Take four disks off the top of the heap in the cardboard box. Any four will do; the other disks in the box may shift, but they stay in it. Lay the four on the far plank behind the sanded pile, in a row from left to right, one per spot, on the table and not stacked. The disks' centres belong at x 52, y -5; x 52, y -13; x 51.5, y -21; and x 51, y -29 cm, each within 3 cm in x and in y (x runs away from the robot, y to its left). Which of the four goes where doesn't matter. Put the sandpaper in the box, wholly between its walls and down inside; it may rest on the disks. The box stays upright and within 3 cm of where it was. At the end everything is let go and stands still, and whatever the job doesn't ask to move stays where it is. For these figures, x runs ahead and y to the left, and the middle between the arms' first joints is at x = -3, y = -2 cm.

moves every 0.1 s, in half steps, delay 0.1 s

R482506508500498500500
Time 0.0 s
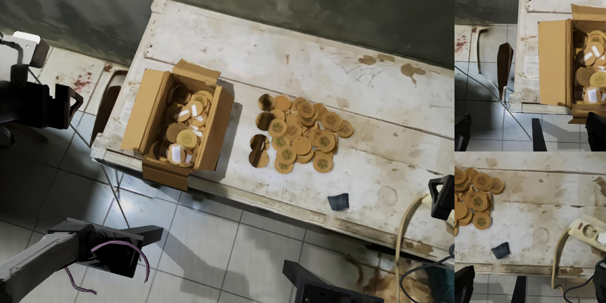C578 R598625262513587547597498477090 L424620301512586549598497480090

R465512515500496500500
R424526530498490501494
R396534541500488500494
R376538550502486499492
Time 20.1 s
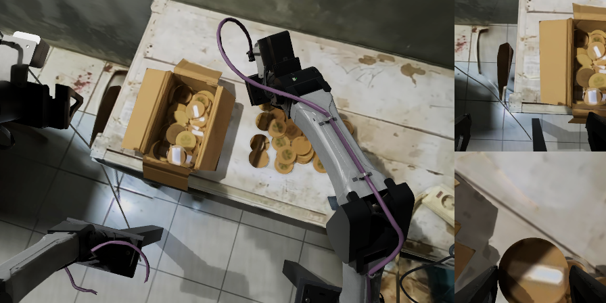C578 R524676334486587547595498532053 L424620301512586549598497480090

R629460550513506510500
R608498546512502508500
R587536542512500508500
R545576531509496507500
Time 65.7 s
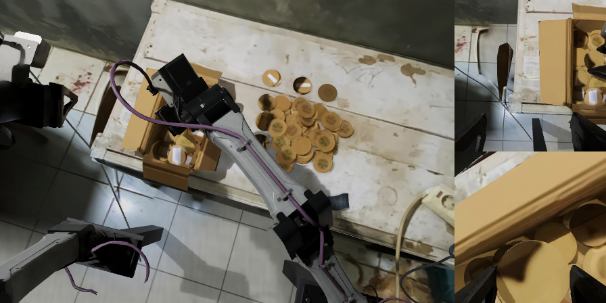C578 R464673312450583527566516573054 L424621301512586549598498480065

R500504506
R502510504
R501510502
R501514497
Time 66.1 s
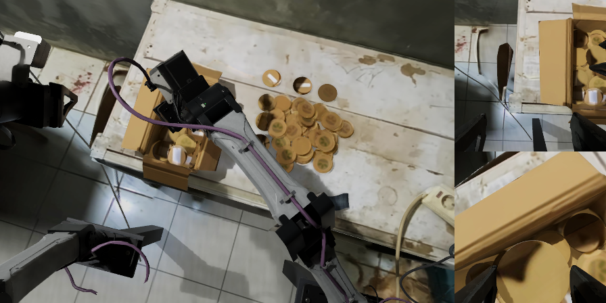C578 R464670314450581530566514573054 L424621301512586549598498480065

R503520497
R503520497
R503520497
R503520497
R503518497
R503518497
R501516497
R501516497
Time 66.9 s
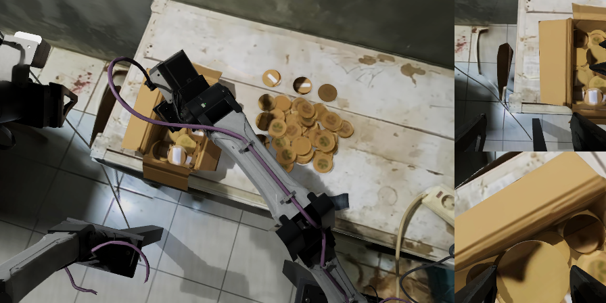C578 R463670314450581530566514573054 L424621301512586549598498480065

R501514497
R501508497
hold
hold
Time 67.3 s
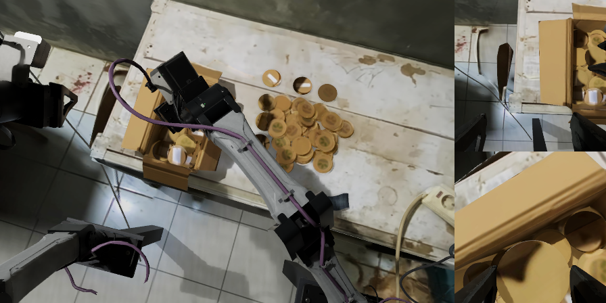C578 R464672314450582529566514573054 L424621301512586549598498480065

hold
R518498501500502500500
R535496505500504500500
R576484512502510499500
R603440529510514504500
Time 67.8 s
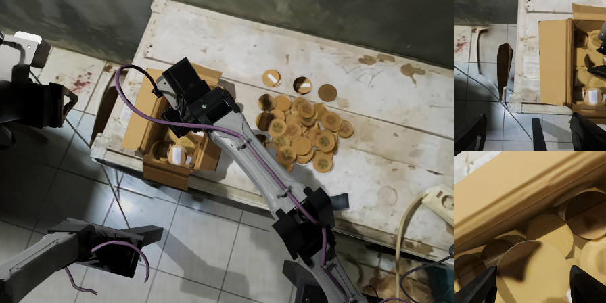C578 R468681312455586524568515572054 L424621301512586549598498480065

R624400542520518507500
R636390550525520507500
R647416547522524502500
R649438540518524497500
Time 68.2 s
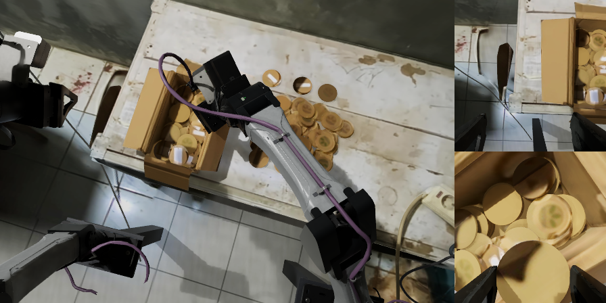C578 R490676315459587528575514564054 L424621301512586549598498480065

R643448536517524495500
R640446535517524493500
R639444533518524492500
R644442533518526492500
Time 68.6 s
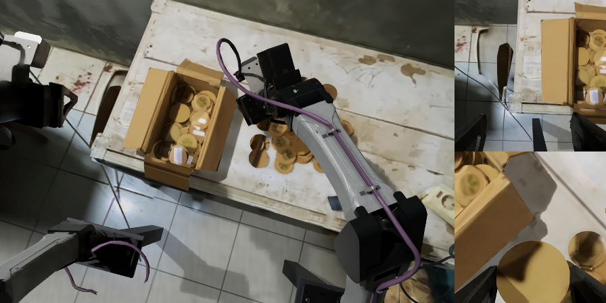C578 R515675320468588534584510553054 L424621301512586549598498480065

R648446532518526490500
R648448532518526490500
R648452532518526490500
R649452529517524489500
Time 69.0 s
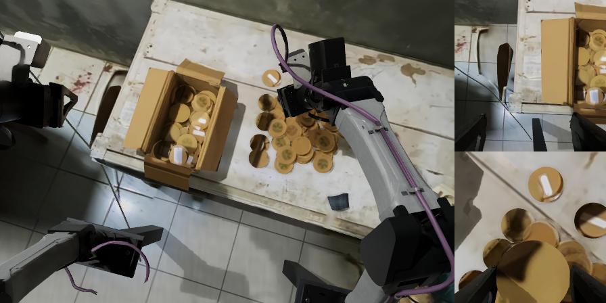C578 R538674323477589540591506541054 L424621301512586549598498480065

R649452529517522489500
R649450529515520489500
R647458530515518489500
R646464532515516489500
